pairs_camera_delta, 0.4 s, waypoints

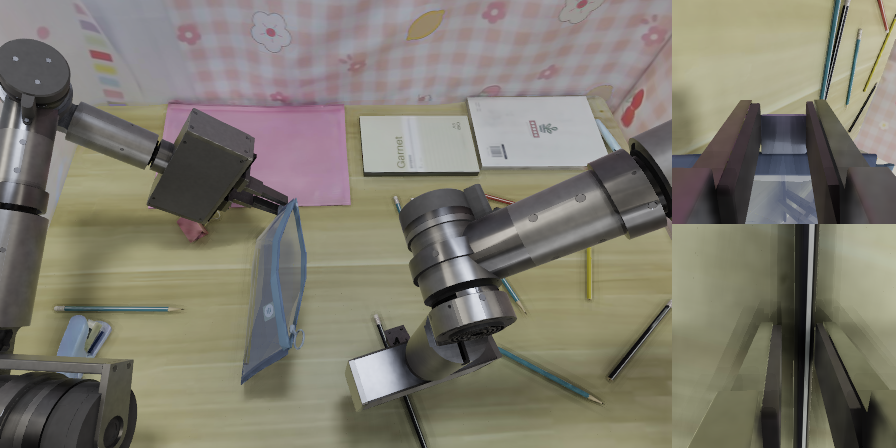R 86 212 540, -3 49 87, 95 -25 17, 12. L -90 -31 592, 80 33 50, 59 -54 -60, 16. Camera 586, 2 -49 -87

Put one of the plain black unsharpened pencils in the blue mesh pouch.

R: position x=+0 y=+1 z=+2 rotation rx=-0.1 ry=-0.5 rz=-0.3 grip=-1 | L: rotation rx=-0.4 ry=-0.2 rz=+0.5 grip=-16
